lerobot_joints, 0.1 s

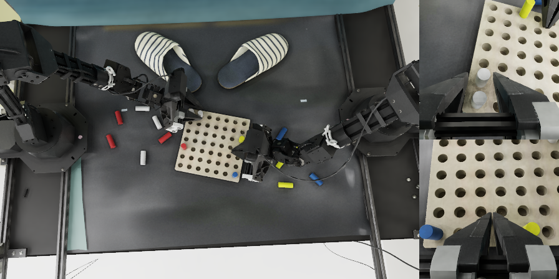R joints 23 16 45 67 -30 -36, -69 -54 29, 20 72 -66, 96 -27 0, 0. L joints 18 17 48 45 -34 -31, 52 45 34, -16 -80 -58, -99 9 15, 28. Camera -219 23 875, 22 -1 -98, -5 -100 0
{"right_j1.pos": 22.9, "right_j2.pos": 15.8, "right_j3.pos": 45.1, "right_j4.pos": 67.1, "right_j5.pos": -30.3, "right_j6.pos": -36.4, "right_grip.pos": 0, "left_j1.pos": 18.2, "left_j2.pos": 17.1, "left_j3.pos": 48.2, "left_j4.pos": 44.5, "left_j5.pos": -34.5, "left_j6.pos": -30.9, "left_grip.pos": 43}

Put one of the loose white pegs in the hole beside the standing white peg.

{"right_j1.pos": 23.3, "right_j2.pos": 11.6, "right_j3.pos": 45.8, "right_j4.pos": 72.3, "right_j5.pos": -29.4, "right_j6.pos": -42.1, "right_grip.pos": 0, "left_j1.pos": 18.1, "left_j2.pos": 14.5, "left_j3.pos": 48.2, "left_j4.pos": 46.8, "left_j5.pos": -32.8, "left_j6.pos": -33.8, "left_grip.pos": 44}
